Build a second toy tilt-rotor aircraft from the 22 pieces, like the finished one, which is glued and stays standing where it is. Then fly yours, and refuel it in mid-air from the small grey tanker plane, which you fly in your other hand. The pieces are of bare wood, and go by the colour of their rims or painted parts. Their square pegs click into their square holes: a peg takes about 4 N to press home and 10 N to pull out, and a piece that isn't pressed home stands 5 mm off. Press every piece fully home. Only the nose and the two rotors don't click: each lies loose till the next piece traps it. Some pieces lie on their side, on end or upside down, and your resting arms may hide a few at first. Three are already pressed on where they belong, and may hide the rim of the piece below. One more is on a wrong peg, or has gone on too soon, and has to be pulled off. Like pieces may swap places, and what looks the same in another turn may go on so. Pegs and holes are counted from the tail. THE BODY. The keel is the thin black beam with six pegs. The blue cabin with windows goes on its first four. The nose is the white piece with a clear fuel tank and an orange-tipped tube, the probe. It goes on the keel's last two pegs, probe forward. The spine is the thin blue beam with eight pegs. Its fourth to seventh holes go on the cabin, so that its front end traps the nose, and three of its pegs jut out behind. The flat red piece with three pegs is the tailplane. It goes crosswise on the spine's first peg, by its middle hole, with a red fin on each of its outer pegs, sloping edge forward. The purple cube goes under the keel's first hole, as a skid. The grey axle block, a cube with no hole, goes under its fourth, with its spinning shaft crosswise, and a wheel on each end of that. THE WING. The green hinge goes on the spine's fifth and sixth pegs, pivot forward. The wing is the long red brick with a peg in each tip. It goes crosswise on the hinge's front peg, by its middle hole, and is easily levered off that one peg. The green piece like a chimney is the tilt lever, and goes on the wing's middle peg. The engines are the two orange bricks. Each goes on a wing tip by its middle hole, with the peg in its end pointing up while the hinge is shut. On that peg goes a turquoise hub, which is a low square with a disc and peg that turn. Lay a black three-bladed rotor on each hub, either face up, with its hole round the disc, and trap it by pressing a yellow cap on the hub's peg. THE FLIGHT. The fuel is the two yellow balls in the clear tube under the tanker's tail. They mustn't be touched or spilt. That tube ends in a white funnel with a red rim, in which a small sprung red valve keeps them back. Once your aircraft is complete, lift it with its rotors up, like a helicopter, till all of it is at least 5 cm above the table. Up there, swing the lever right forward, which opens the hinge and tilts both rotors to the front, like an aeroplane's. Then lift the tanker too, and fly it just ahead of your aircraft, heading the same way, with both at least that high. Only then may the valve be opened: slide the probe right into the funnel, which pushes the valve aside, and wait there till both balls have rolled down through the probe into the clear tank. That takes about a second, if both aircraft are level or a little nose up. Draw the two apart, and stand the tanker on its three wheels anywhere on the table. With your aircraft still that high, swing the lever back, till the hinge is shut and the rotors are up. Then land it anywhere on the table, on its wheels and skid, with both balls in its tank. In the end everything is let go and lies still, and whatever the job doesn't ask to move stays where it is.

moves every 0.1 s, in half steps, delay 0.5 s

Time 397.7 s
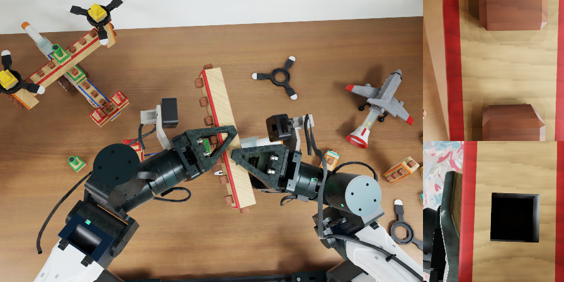C569 R505634299406472520476595521055 L506632310585508552521404480032

R577552504491510496500
R562550488489498495500
R539542474489486493500
R512534466487480493500
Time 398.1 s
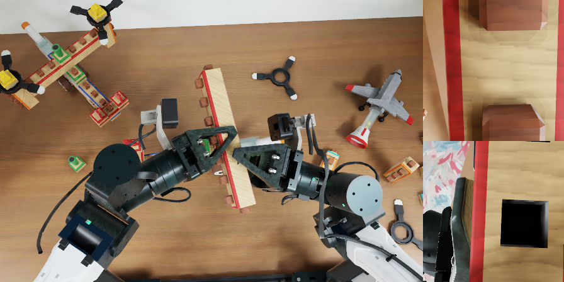C569 R508632300407470522476594524055 L506632310585508552522404480032

R500530467487480493500
R495524476489484495500
R497522487491490496500
R499524496490496498500
